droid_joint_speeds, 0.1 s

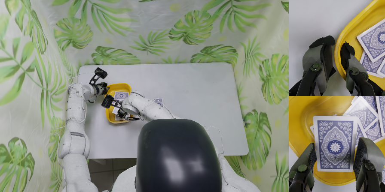R joints -24 -103 15 -44 -41 -10 59, 462 178 79, 18 37 -91, 92 -40 2, 55. L joints 34 -71 -65 -30 61 -41 -36, 616 271 52, 46 -43 -78, -56 -82 11, 8. Camera 55 43 1251, 39 0 -92, -2 -100 -1

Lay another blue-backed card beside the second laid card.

[-0.09, 0.23, 0.11, -0.38, 0.03, 0.48, 0.21, 0.56, 0.00, 0.00, 0.00, 0.00, 0.00, 0.00, 0.00, 1.00]
